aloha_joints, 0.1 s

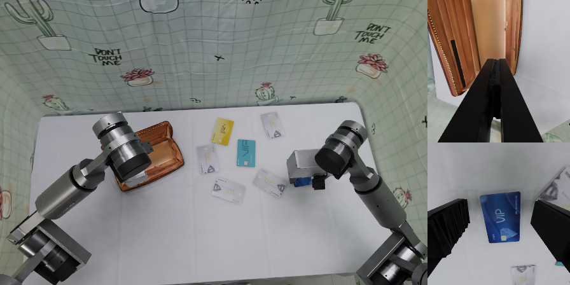R joints -55 97 -104 105 10 -121 44, 408 -254 39, 1 0 -100, -1 100 0, 70. L joints 18 94 -62 -80 -23 125 10, 447 205 129, 16 14 -98, -92 -35 -20, 0. Camera 190 14 832, 39 -2 -92, -5 -100 0
[0.313, 1.645, -1.087, -1.398, -0.407, 2.182, 0.166, 0.00, -0.955, 1.694, -1.820, 1.838, 0.179, -2.112, 0.767, 0.97]

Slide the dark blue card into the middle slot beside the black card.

[0.306, 1.641, -1.087, -1.392, -0.408, 2.178, 0.174, 0.00, -0.965, 1.688, -1.826, 1.835, 0.180, -2.095, 0.756, 0.97]
